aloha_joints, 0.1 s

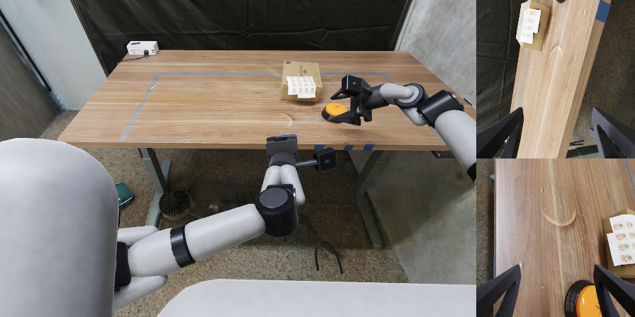R joints -25 37 -9 -83 -7 -12 -64, 655 -208 110, 44 65 -61, 86 -10 51, 66. L joints -14 25 -67 -124 -55 64 -9, 504 -53 92, 91 -23 -34, -39 -22 -89, 62. Torso joints 640. Base. Camera 68 59 507, 69 2 -72, 2 -100 0
[-0.252, 0.431, -1.161, -2.162, -0.952, 1.119, -0.150, 0.69, -0.445, 0.651, -0.151, -1.449, -0.129, -0.212, -1.114, 0.73, 0.640, 0.000, 0.000, 0.000]

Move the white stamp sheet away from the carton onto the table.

[-0.252, 0.431, -1.161, -2.163, -0.951, 1.119, -0.149, 0.69, -0.445, 0.651, -0.151, -1.449, -0.129, -0.212, -1.114, 0.73, 0.640, 0.010, -0.003, -0.002]
